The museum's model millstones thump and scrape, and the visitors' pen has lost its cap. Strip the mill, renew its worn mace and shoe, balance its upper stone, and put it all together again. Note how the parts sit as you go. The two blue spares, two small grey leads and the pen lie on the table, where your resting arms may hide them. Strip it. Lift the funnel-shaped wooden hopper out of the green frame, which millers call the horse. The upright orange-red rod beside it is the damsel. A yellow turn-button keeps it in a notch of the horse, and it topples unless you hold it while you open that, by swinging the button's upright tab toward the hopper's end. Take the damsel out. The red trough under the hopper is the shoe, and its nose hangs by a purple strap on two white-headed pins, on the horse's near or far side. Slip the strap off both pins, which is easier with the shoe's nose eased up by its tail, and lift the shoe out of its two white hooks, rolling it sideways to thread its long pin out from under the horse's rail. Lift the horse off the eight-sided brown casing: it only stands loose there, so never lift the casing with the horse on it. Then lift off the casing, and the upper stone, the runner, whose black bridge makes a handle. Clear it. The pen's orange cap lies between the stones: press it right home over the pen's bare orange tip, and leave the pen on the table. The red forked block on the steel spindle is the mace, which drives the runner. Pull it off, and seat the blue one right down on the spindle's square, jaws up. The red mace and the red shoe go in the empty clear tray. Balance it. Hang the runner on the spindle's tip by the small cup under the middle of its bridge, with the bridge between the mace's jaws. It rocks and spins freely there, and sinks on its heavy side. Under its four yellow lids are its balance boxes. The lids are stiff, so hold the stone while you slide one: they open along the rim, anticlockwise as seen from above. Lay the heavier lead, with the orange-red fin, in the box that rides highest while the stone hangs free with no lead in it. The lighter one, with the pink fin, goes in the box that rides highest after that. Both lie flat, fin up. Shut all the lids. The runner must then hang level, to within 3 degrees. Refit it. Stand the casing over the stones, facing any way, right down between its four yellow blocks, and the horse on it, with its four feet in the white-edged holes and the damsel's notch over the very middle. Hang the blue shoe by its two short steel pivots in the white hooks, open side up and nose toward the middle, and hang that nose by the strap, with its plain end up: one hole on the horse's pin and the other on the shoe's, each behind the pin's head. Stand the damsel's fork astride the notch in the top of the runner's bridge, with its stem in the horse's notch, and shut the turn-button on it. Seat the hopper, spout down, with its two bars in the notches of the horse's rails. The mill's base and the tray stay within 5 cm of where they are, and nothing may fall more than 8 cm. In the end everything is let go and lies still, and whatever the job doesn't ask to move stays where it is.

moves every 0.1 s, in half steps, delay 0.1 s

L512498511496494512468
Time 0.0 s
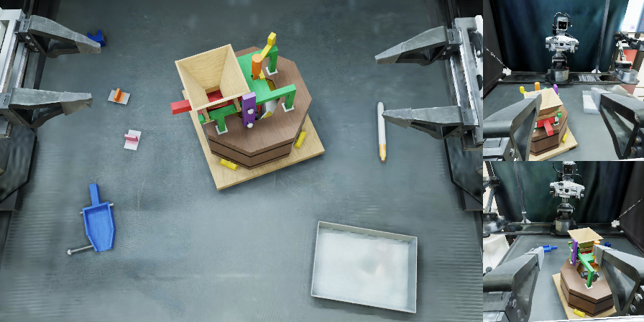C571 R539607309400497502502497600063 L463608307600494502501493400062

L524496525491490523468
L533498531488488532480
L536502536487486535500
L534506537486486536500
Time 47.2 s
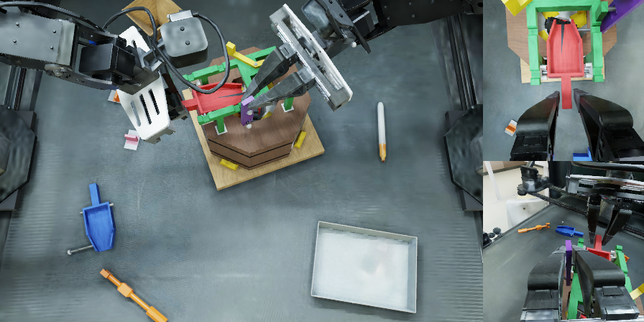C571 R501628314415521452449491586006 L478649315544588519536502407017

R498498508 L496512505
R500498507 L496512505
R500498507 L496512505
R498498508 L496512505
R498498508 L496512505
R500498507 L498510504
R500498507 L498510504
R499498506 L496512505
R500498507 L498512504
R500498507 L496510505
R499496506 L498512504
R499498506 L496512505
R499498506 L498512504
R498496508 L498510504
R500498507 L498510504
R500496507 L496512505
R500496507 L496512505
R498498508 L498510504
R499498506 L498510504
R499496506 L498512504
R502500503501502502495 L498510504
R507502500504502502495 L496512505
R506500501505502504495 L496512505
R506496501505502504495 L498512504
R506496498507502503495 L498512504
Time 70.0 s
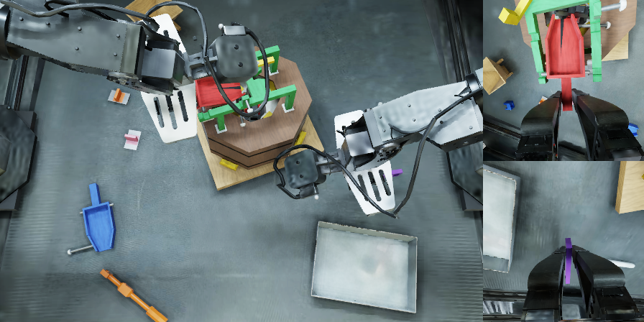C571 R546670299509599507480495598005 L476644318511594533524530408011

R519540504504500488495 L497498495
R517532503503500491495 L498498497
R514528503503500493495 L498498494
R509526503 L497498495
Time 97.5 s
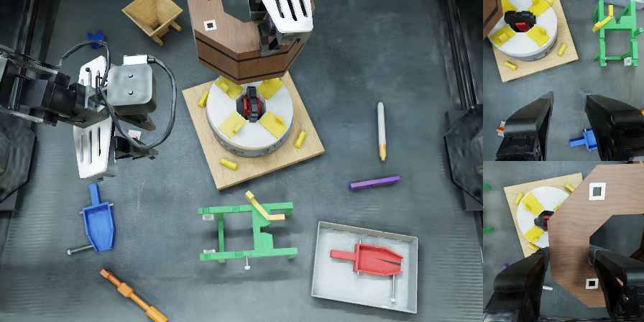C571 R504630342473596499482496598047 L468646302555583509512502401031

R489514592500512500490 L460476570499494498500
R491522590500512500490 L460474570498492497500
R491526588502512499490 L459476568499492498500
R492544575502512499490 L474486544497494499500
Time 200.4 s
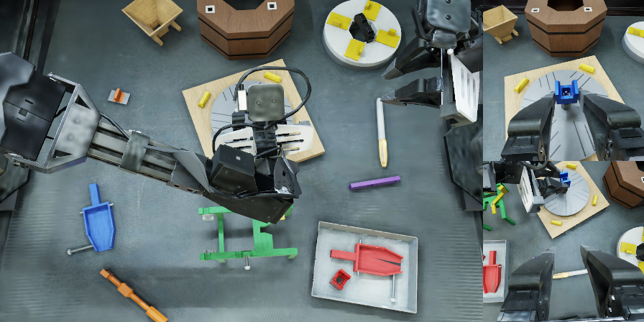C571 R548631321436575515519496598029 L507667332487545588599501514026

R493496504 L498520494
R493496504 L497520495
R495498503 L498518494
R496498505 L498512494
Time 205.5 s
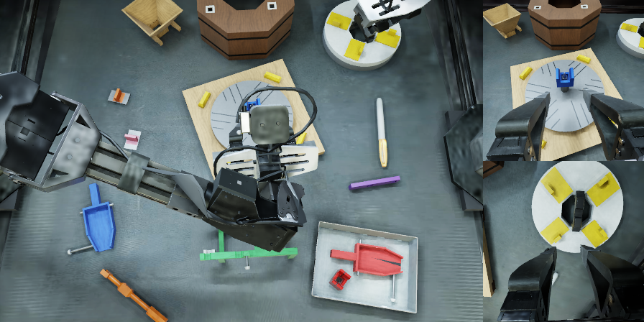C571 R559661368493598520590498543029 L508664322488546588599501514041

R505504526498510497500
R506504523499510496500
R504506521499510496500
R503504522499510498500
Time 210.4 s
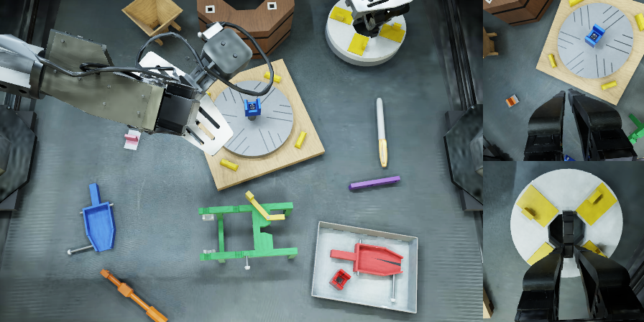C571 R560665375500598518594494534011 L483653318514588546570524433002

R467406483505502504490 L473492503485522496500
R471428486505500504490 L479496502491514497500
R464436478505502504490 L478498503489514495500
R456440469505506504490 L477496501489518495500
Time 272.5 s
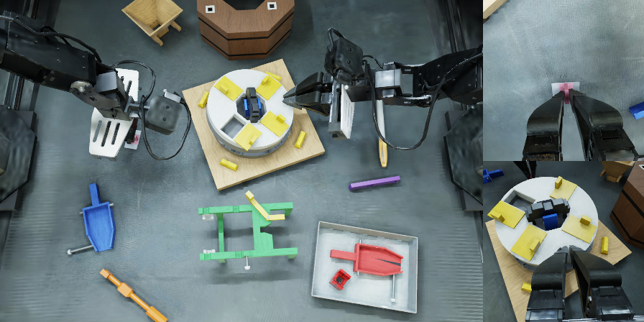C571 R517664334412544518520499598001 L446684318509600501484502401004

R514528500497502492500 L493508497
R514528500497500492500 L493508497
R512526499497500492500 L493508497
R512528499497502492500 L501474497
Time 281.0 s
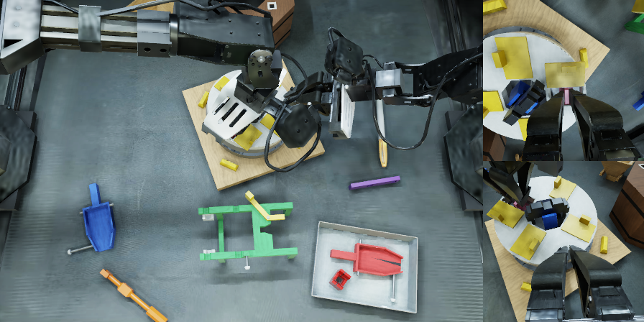C571 R518664334412544518520499598001 L491666317488599492441487420004

R512526499497502492500 L501492497
R512528499497502492500 L501490497
R512528497499500491500 L501492497
R511526498497500492500 L501494497
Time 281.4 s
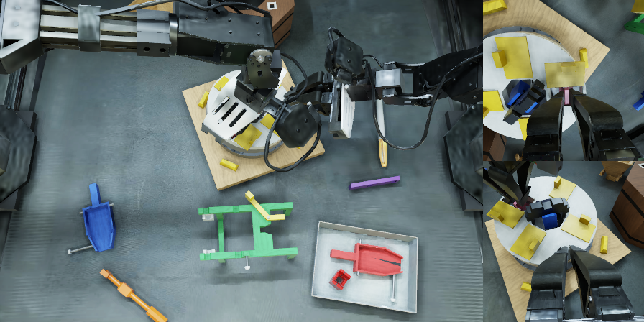C571 R518664334412544518520499598001 L491666317489599492441487420004

R512526499497502492500 L501496497
R512526499497502492500 L501496497
R513526498499500491500 L501496497
R513528498499502491500 L501496497
R512526499499502491500
R513528498497502492500 L501500497
R513528498497500492500 L499504498498500501497
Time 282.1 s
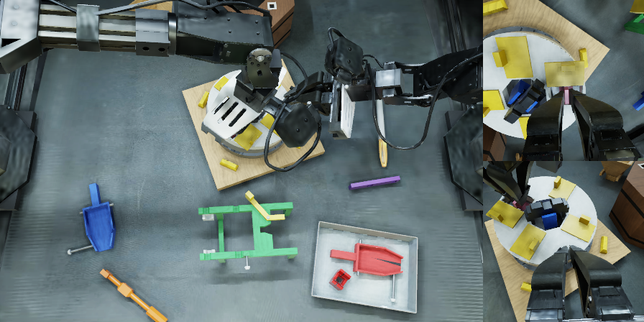C571 R518664334412544519520498598001 L491666317489599492441487420004

R511528498497500492500 L499502496497500499514
R511526498497500492500 L501502497497500499509
R512526499497502492500 L499500498498500501506
R512526499497502492500
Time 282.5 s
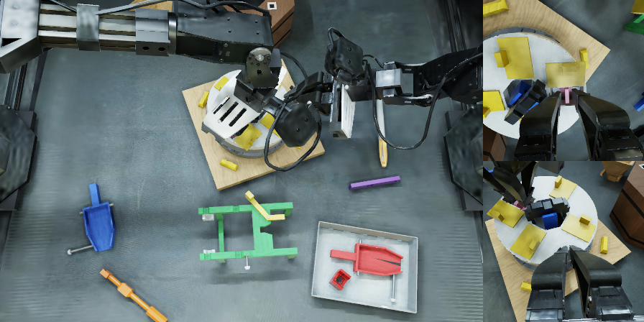C571 R518664334412544518519498598001 L491666317490599492441487420013

R512526499497502492500
R512526499497502492500
R512526499497502492500 L508478497
R512528499497502492500 L513456498
R513528498497502492500 L527456487498498497493
R511526498497502492500 L542468480497498495493
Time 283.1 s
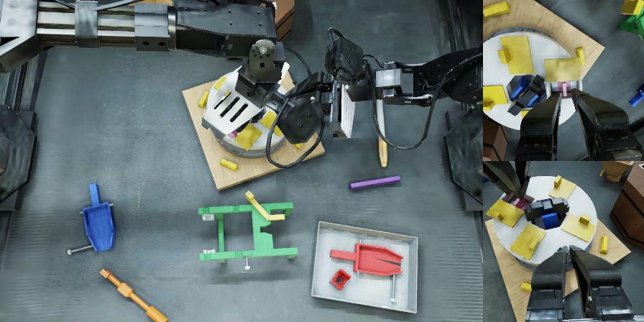C571 R518664334412544518520498598001 L492661316489599491441486421010

R511526498497502492500 L548492471497498495500
R512524499497502492500 L551504468497498495500
R512524499497502492500 L549514465496498493505
R513528498497502492500 L548518468496496493505
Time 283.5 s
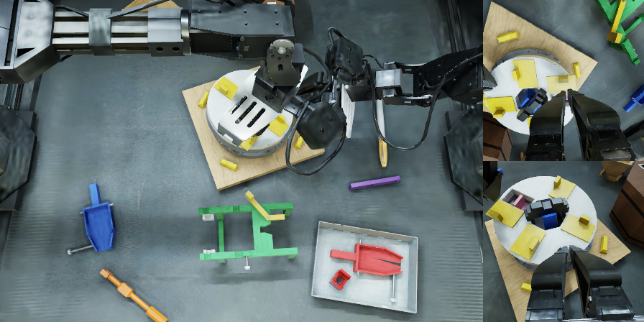C571 R518664334412544518520499598001 L499658311492599488440486421001

R512526499497502492500 L528530481498498497505
R511524498497500492500 L512536492501498497505
R512526499497500492500 L504528502
R512526499497502492500 L501520504
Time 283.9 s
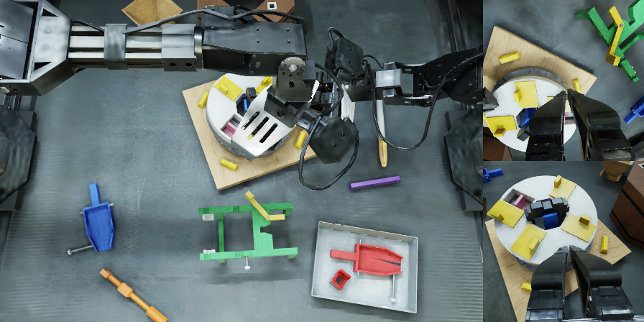C571 R518664334412544518520499598001 L503661307495599487440486421001

R512526499497502492500 L492510513502500503500
R512528499499502491500 L482504524503498505500
R512526499497502492500 L477502530503498505500
R512526499497502492500 L475494531505500504500
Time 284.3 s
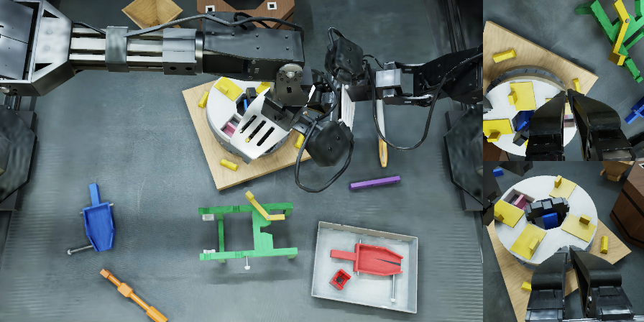C571 R518664334412544518520499598001 L501664307492599487441485421001

R512526499497502492500 L474490534505500504500
R512526499497502492500 L475490538505498504500
R513528498497502492500 L473490539506498506500
R513528498497502492500 L473490539506498506500
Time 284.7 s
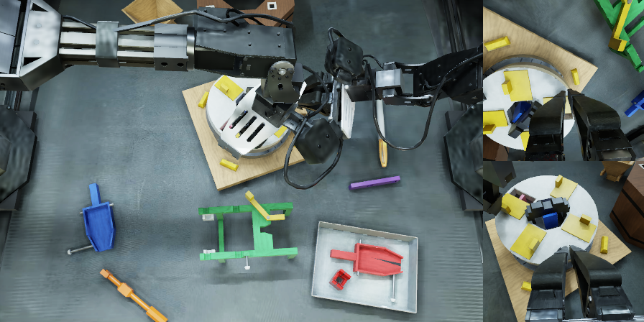C571 R518664334412544518520499598001 L497663310489599490440485421001

R512526499497502492500 L481492532505498504500
R512528499499502491500 L490494528
R512526499499500491500 L506490513501496497500
R513528501497502492500 L516488506
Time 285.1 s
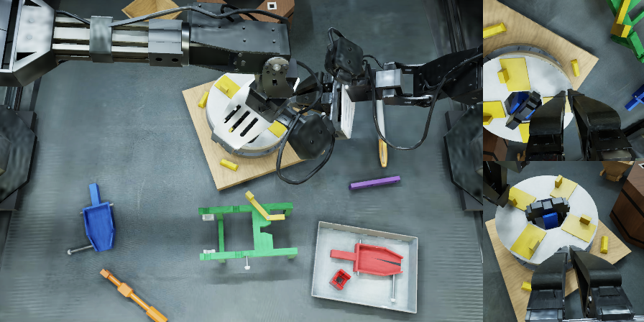C571 R518664334412544518520499598001 L494663312487599491440485421001

R512528499497502492500 L519488507
R512526499497502492500 L518476509
R512526499497502492500 L516466509
R512528499497500492500 L511474509
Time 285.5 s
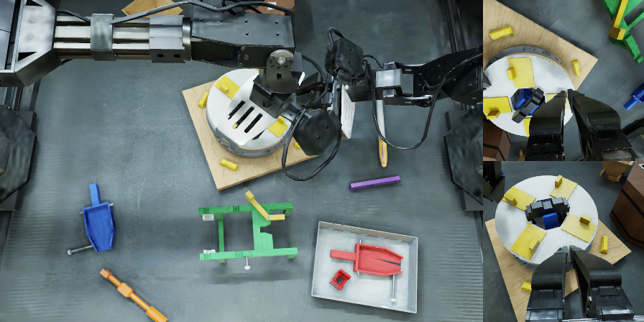C571 R518664334412544518520498598001 L497658312488599491440486421001

R512528499497500492500 L508492509
R512526499497502492500 L504504509
R512526499497502492500 L506506508
R512524499497502492500 L506506508
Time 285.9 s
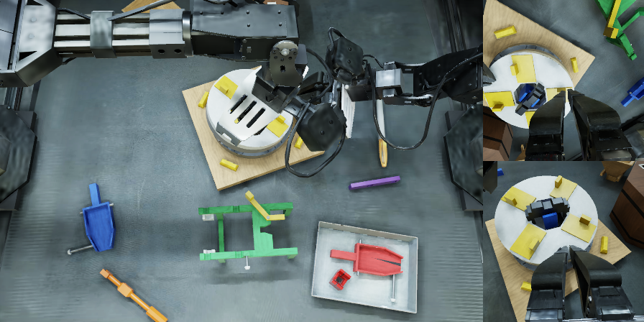C571 R518664334412544518520499598001 L497656312488599491440486421001

R512526499497502492500 L506506508
R513528498499500491500 L504506509
R511528498499500491500 L506506508
R513528498497502492500 L506506508
R512526499497502492500 L504508509
R511526498497502492500 L507506510
R511526498497502492500 L506506508
R512526499497502492500 L506506508
R513526498499500491500 L506506508
R513528498499500491500 L506504508
R513528498499500491500 L503504508
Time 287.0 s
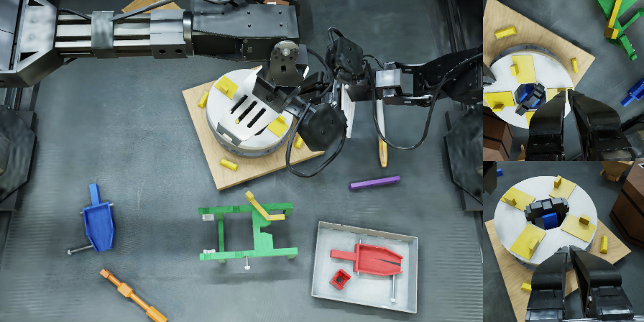C571 R518664334412544518520499598001 L497656312488599491440486421001

R512526499497502492500 L504504509
R513528498497502492500 L503506508
R512526499497500492500 L502504511
R511528498499500491500 L504504509
R512528499499502491500 L503504508
R512526499497502492500 L504504509
R513526498497502492500 L504504509
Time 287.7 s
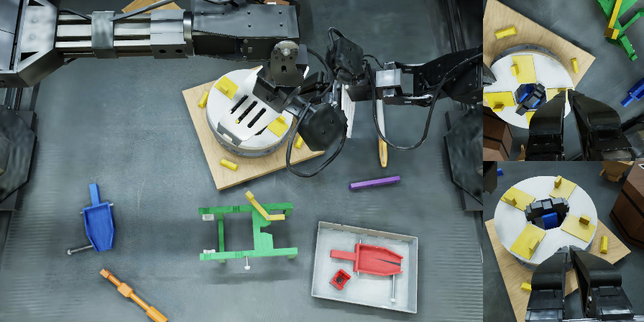C571 R518664334412544518520498598001 L497656312488599491440486421001

R511526498497500492500 L503502508
R511528498499500491500
R512526499497502492500
R512524499497502492500
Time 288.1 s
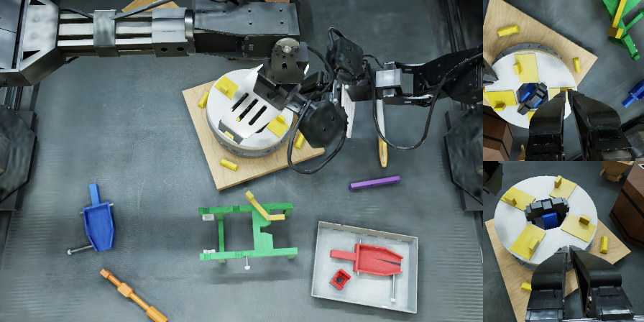C571 R518664334412544518520498598001 L497656313488599491441486420001

R512526499497502492500
R502510503499502496500
R492494506501502502500
R490488507
R491484504
R494476502499500503500
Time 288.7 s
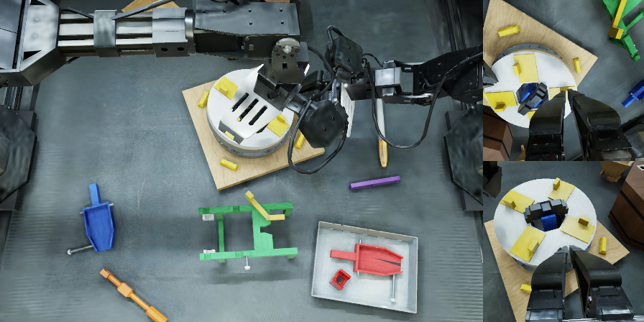C571 R517663335412544519520498598001 L498656313488599491441486420001

R497470499
R515462497
R527458494497500499500
R526476495
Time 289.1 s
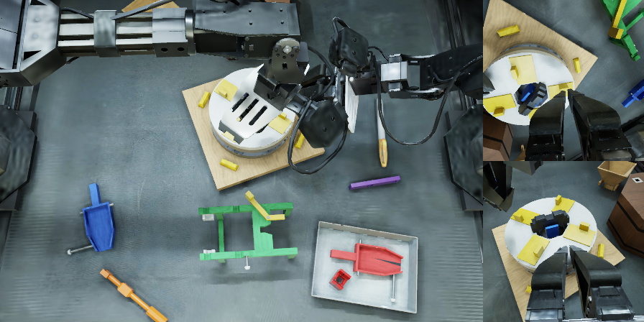C571 R518656334412543518519498598001 L498656313488599491441486420001

R517498503
R509510506
R506510506
R506512506
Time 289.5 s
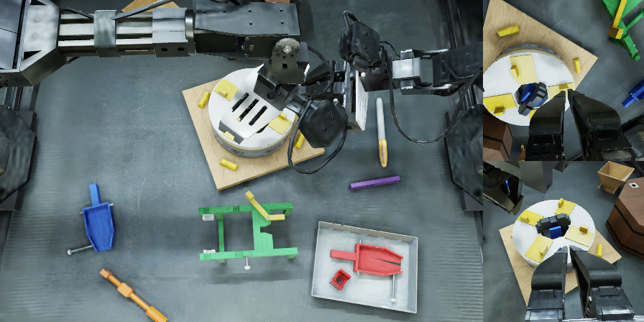C571 R520653333412543517518498598001 L498656313488599491441486420001

R504510507
R504512507
R504512507
R504512507
R504512507
R504512507
R503510505
R503510505
R503510505
R502512503
R502512503
R503512505
R502508503
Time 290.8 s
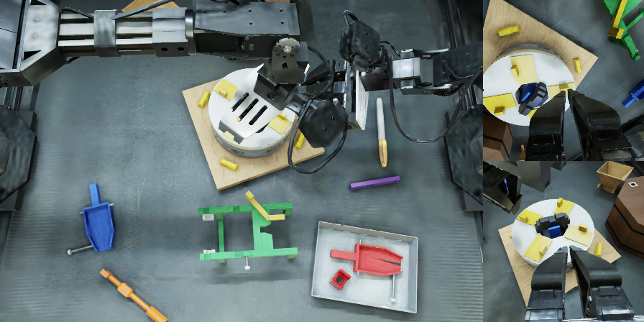C571 R520654333412543518519499598001 L498656313488599491441486420001

R504510502
R504510502
R502510503
R502508503
R504510502
R502510503
R502508503
R491500523510506486540 L477492506501488487531
R479490545521510477540 L455486508501476476531
R469478554522508471540 L441472513499470467518
R463474553518508469528 L436466512498468465500
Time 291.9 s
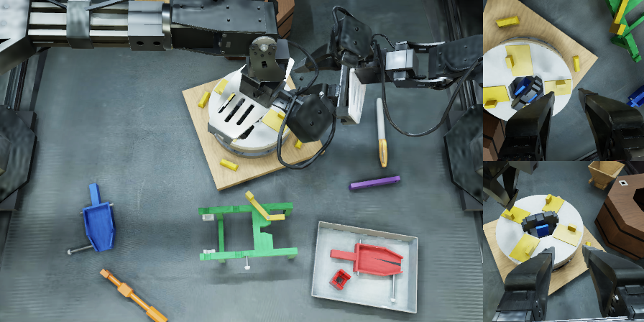C571 R519654338417550524522489597040 L494656313497600491447491415030

R464476558514506464516 L435472510499468467500
R465478559509508463506 L435476507499468467500
R468486560502506460500 L437478506498468468500
R469492562499504460500 L435480507499468469500
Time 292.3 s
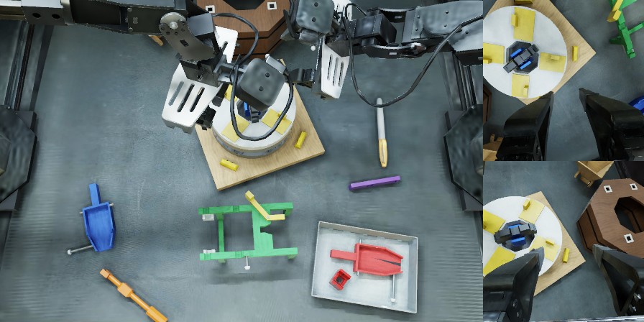C571 R513650347430565531520476595061 L484651315519598492465499406031

R469496559493500461500 L436480509499468469500
R468502557489500462500 L436484509499468469500
R469504554483498463500 L435484510499468469500
R468508553479494466500 L436486512500468471500
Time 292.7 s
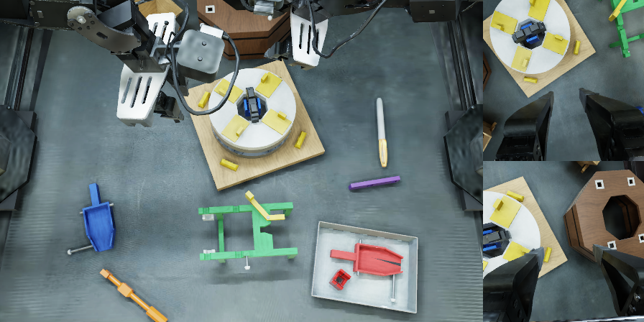C571 R509650357449581529512474596061 L475647315539592497485503401031

R470508549478492471500 L441488513501470473500
R474506544481492479500 L449494510500476478500
R477504534483492482500 L458498509499480481500
R484498523489494491500 L474506505501490490500
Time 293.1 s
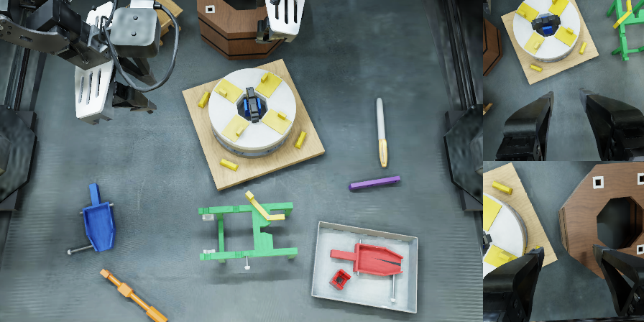C571 R505653365464592516503484599061 L467642317555584504503503400031

R487498516489494495500 L479508504501492494500
R487496516491494497500 L481510503499492496500
R488498518491496497500 L481508501501492494500
R489496517493496497500 L482508502501492494500
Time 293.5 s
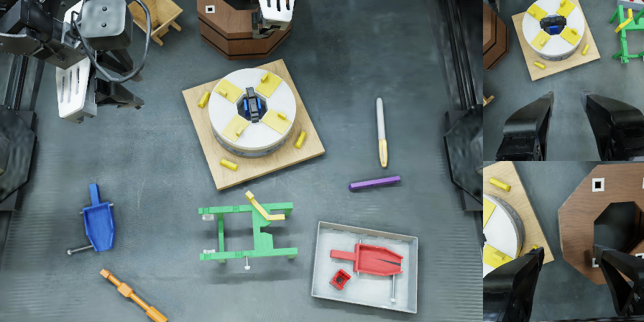C571 R503654367469595509499490599061 L463640318560580508510502401031

R488494518493496497500 L484510501501492497500
R489496517493494497500 L486510497501494497500
R491494518493494497500 L485510496501496497500
R492492513494496499500 L489514495
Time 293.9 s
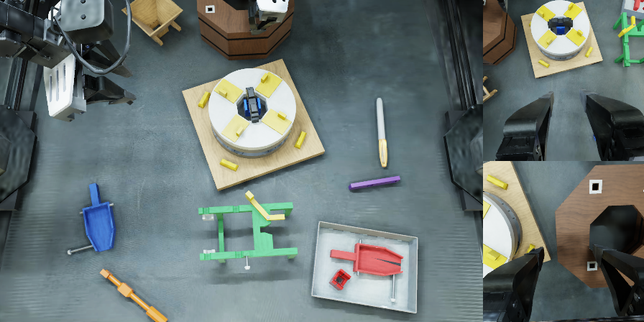C571 R502655369472596504495494600061 L461639319563577512517501401031

R492490510 L495514496
R492488506 L498520497
R493488504 L499520496
R495490503 L501518497
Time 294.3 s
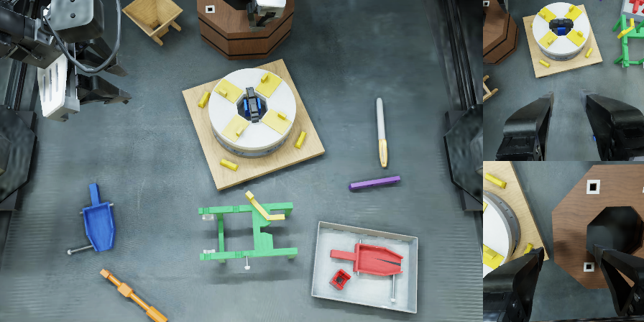C571 R502655371474597502494496600061 L460638318565575512517501402031

R493488504 L501518497
R492488503 L501518497
R493488504 L501518497
R492488503 L501518497
R492488503 L501518497
R498494504 L501518497
R499496503 L501518497
R498496501 L501518497
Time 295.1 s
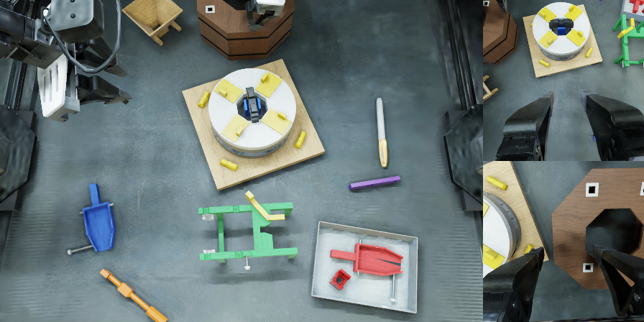C571 R502654371473596502494496600061 L460638318565575512517501402031

R497496502 L501518497
R497496502 L501518497
L501514497
R498496501 L501510497
R498496501 L501510497
L501510497
R499496503 L501510497
L499508496
L501508497
L501506497
L501508497
L499508498
L501508497
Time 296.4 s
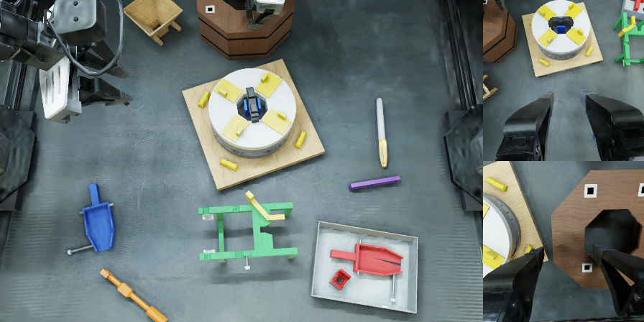C571 R501654371472596502494496600061 L460639318564576512517501401031

L501508497
L499508498
R501526497502502499500 L499508498
R504554495499502496500 L499508498
R502564492 L501508497
R498560489 L501508497
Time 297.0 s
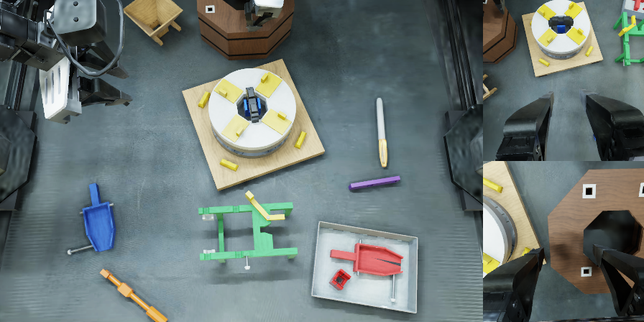C571 R501658372472596503495495600061 L460640318564576512517501401031

R498538489 L501504497
R499524488 L502504499
R501514487501500497460 L502504499
R503510486501498497460 L502504499
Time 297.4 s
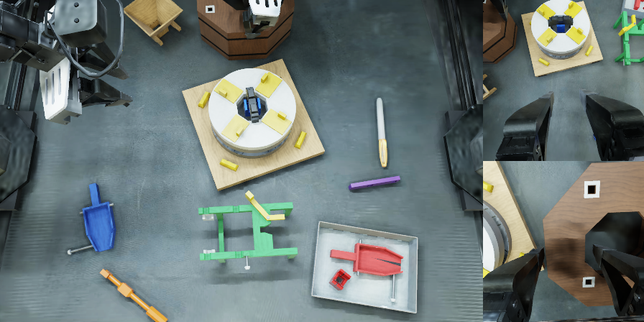C571 R500662372473596503496496600055 L460640318564576512517501401031

R503510486501498497460 L501504497
R503510486501498497460
R503510486499498498460
R504510488499500498460
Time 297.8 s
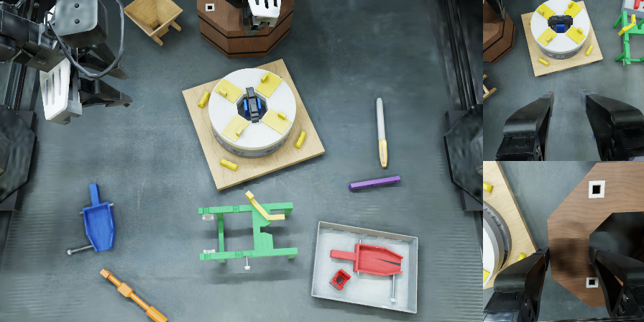C571 R500663372473596503496495600047 L460640318564576512517502401031

R504510488
R503510486
R498468487500498500490
R497426488
R497384481501496502490
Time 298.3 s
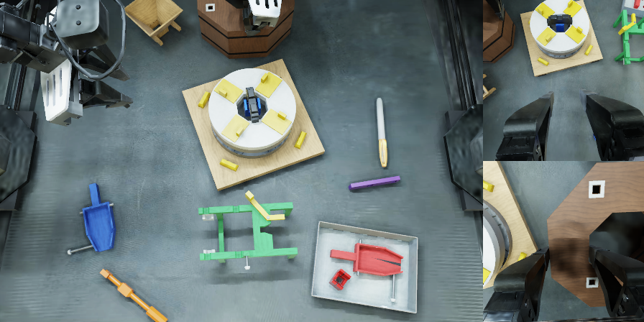C571 R501662372474596502496496600047 L460640318563577512516502401031

R494354470505496504490
R498348461506494506490
R498346453504492507490
R503350450503492505490
